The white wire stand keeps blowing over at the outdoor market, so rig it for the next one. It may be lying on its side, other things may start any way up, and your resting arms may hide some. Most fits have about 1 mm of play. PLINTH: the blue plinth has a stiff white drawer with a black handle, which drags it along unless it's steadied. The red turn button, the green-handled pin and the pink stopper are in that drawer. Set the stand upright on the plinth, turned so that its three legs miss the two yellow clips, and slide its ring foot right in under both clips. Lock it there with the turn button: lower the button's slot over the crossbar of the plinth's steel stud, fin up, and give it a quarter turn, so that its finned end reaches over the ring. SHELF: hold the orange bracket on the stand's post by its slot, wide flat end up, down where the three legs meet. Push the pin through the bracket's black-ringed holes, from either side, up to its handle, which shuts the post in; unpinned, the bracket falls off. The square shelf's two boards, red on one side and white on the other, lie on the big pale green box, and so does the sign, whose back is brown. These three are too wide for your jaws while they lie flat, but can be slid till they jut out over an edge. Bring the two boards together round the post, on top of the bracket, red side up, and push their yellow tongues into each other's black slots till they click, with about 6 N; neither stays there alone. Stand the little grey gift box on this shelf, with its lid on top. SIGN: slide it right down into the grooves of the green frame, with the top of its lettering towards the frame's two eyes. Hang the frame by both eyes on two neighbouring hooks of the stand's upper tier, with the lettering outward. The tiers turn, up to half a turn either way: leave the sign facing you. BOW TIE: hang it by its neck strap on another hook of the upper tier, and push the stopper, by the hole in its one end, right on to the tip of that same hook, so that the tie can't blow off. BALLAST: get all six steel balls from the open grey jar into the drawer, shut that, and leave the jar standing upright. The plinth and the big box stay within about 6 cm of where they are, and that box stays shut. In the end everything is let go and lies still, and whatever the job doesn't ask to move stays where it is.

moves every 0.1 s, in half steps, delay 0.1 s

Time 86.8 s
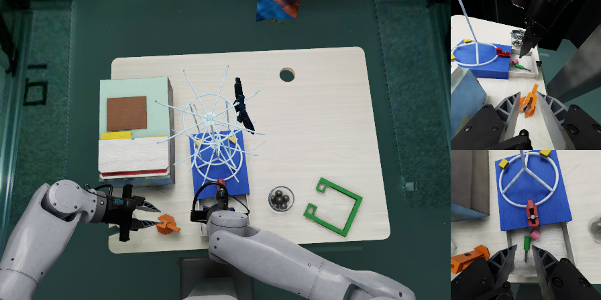C576 R493775275489595529599513495026e568691223 L456768269577563490502483402028e399682213

R503504496492502501500 L490502499508520503506
R502504498494502501500 L490502501508518503500
R502504500496502501500 L492504501506516503500
R502504498494502501500 L492502501508516503500
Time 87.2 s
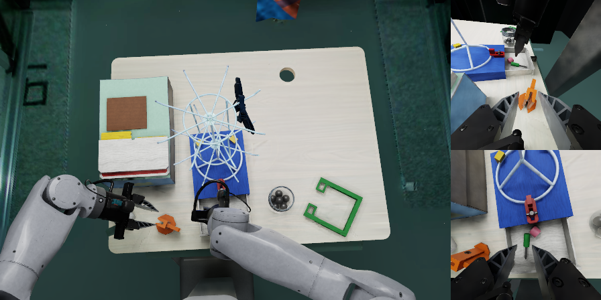C576 R493775274488596525599514494026e568691223 L454769269574565484490488401033e399681217

R502504498494502503500 L492502501508518503500e490490519
R502502500494502503500 L492502499508518503500e491490521
R504504497 L488502502508516503500
R506504497496502501500 L490502501508516503506
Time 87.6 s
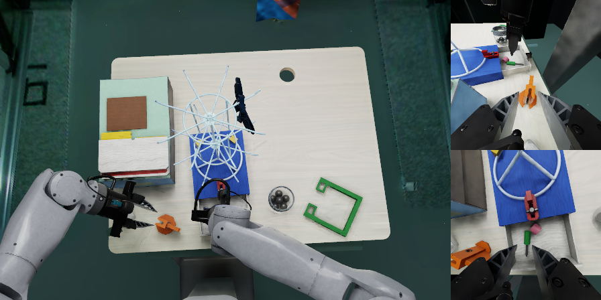C576 R493776273487597520599515492026e568691224 L452769269571568479477494403033e398680220

R505504495494504501500 L490504501508518503506
R506504497494502501500 L488502502508520503500
R503504496494502501500 L492502501508516503500
L498500502504508501500
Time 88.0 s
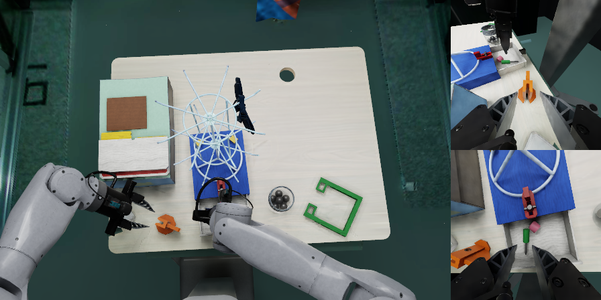C576 R493776272486598516598516490026e568691224 L450770269566571475465499406039e398679222

Le493492509
Le493492509
L496502499
hold
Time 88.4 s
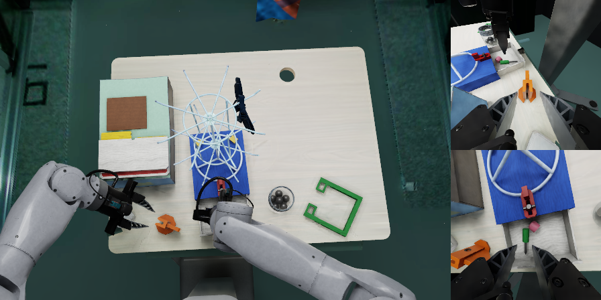C576 R493777272486598516598516489026e567691224 L450770269566571474463500407039e397679223

hold
R498510502
R499518504
R497518504
R497516504
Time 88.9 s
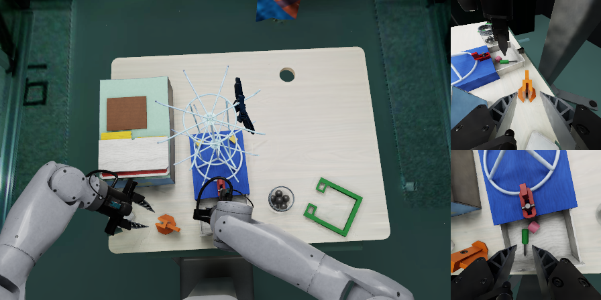C576 R493779273486598516598515489026e567691224 L450770269566571474464500407039e397679223

R497514504
R497512504
R496512503
R496510503
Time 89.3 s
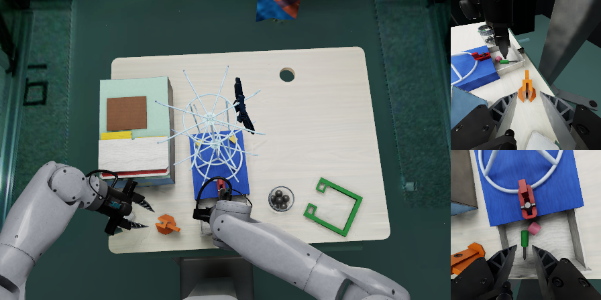C576 R493782273486598516598516489026e565692225 L450770269566571474464500407039e397679223

R496510503
R497508504
R499508504
R499508504
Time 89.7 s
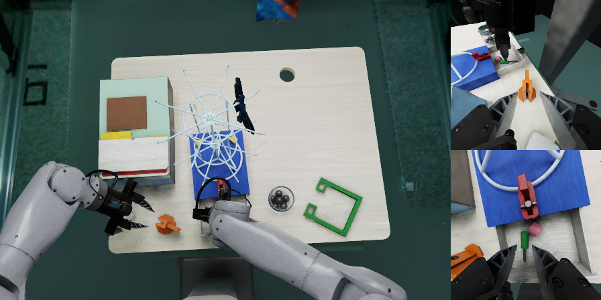C576 R493784273486598516598516489026e564692225 L450770269566571474464500407039e397679223

R496508503
R496508503
R496508503
R499508504
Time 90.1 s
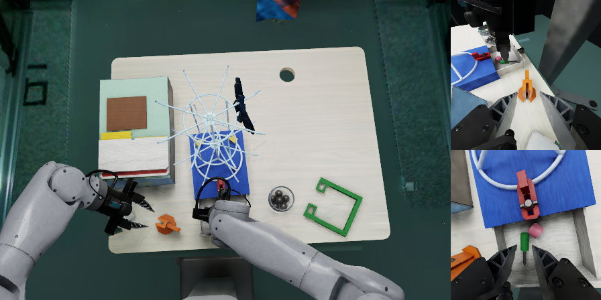C576 R492786274486598516598515489026e563692225 L450770269566571474464500407039e397679223

R497508504
R497508504
R498506502
R498502502502500500474
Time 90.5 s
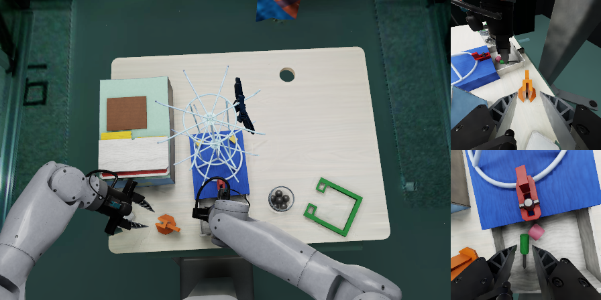C576 R492788274486598516598516489026e562692226 L450770269566571474464500407039e397679223

R498500502502500500474
R498500500500498500486
R500500500500498500486
R500500502500500500486
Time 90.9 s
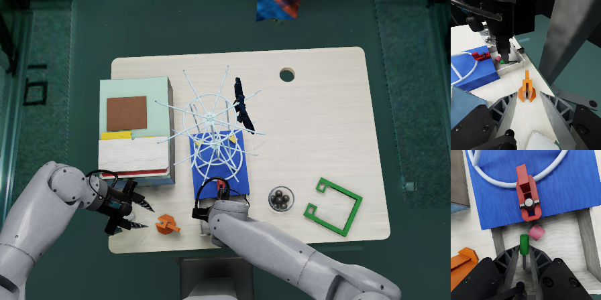C576 R492788274486598516598515490015e562693226 L450770269566571474464500407039e397679223

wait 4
R498488498
R497478494
R497484494507458495490
R501496496512418486490
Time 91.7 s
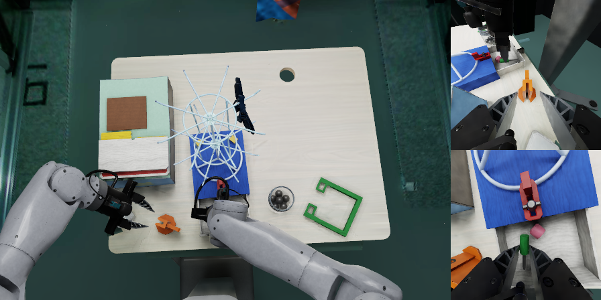C576 R491785273486598516599514502015e564691228 L450770269566571474464500407039e397679223

R507498505514406484490
R503496510514406484490
R505498509516406482490
R505498509516406484490
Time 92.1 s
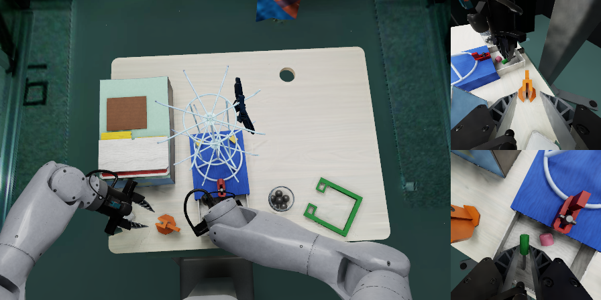C576 R491785272486598515580502561015e567687239 L450770269566571474464500407039e397679223

R507498509516404484490e497448601
R508496513516404482490e484440607
R506494517516404482490
R500494516516404484490
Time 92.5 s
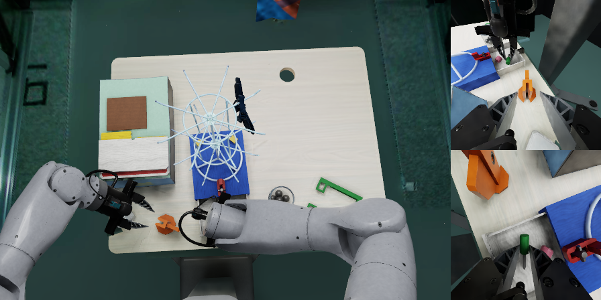C576 R492786272486598515520488597015e565678257 L450770269566571474464500407039e397679223

R502498512511446491490
R503500510506486497490
R506506499
R507508495e495494507
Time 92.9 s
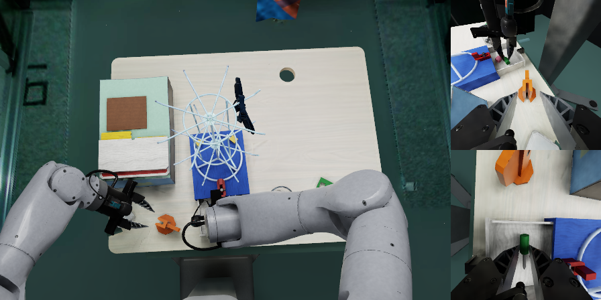C576 R492785273486598516487482597015e560671266 L450770269566571474464500407039e397679223

R509508495e495492509
R506506497
R506506497
R507506495
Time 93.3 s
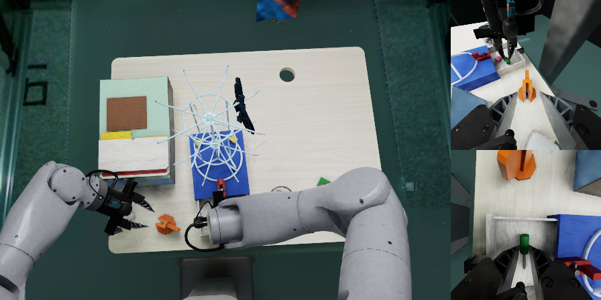C576 R494787273486598517487482597015e560671267 L450770269566571474464500407039e397679223

R507506495
R506504497
R502502498
hold
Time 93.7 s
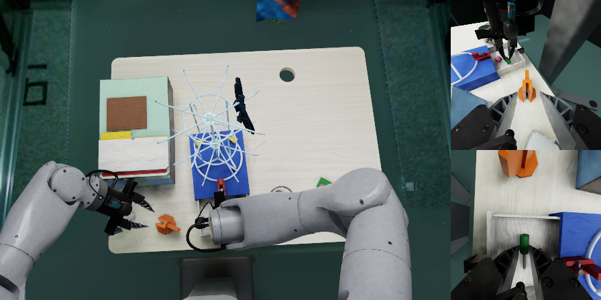C576 R494788272486598516487482597015e560671267 L450770269566571474464500407039e397679223

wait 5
R502500498500500500514
R502500498500500500512
R500500498498500500509
hold
hold
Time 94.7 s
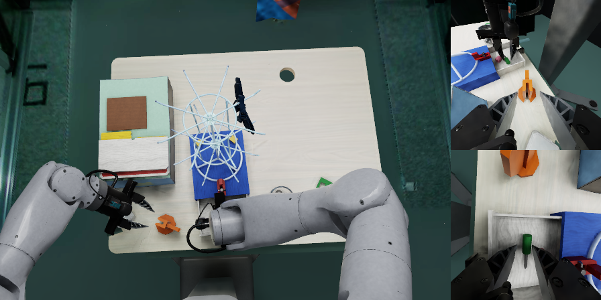C576 R494788272486598516487482598026e561671267 L450770269566571474464500407039e397679223

hold
R503474504500508502500
R503448504498516502500
R505460507497524504500
